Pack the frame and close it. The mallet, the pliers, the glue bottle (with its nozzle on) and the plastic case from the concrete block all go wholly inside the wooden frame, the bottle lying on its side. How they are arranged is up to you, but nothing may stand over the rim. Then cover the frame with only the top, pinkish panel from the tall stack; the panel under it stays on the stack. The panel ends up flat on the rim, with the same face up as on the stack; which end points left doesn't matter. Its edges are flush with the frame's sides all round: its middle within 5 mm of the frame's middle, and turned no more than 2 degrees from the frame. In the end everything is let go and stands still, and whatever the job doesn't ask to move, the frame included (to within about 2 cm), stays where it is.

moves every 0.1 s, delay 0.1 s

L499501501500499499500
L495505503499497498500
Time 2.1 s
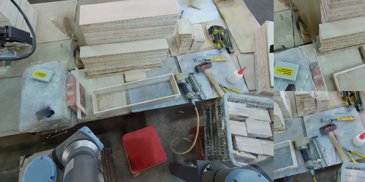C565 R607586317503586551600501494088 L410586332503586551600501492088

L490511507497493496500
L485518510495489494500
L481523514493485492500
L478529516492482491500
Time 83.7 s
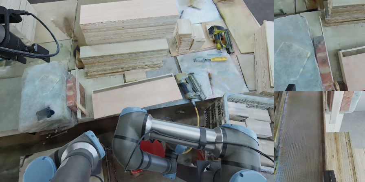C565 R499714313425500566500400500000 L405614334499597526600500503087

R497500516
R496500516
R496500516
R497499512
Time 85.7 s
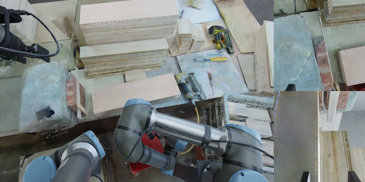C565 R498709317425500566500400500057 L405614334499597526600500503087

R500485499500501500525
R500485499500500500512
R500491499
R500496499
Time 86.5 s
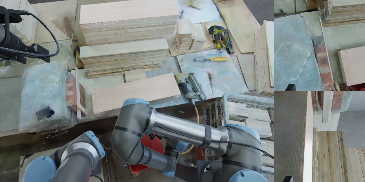C565 R498704316425500566500400500088 L405614334499597526600500503087

hold
hold
hold
hold
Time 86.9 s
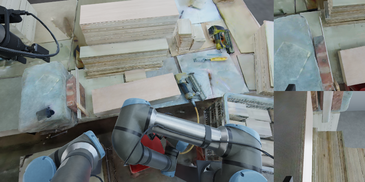C565 R498703316425500566500400500088 L405614334499597526600500503087

hold
hold
hold
hold
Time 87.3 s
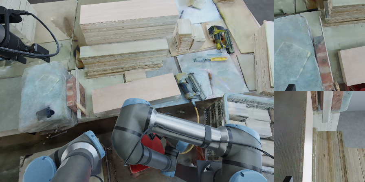C565 R498703316425500566500400500088 L405614334499597526600500503087

done
